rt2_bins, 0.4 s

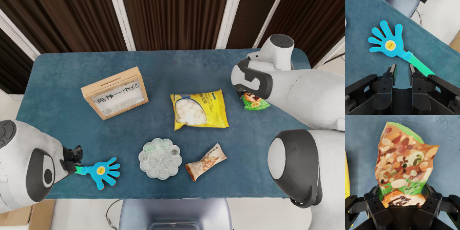R 667 -346 46, -1 0 -100, 21 -98 0, 71. L 350 329 167, 1 0 -100, -52 85 0, 22. Camera 210 -23 892, 39 2 -92, -1 -100 -2

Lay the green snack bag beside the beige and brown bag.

0 128 128 136 128 128 128 43 128 128 128 128 128 128 189
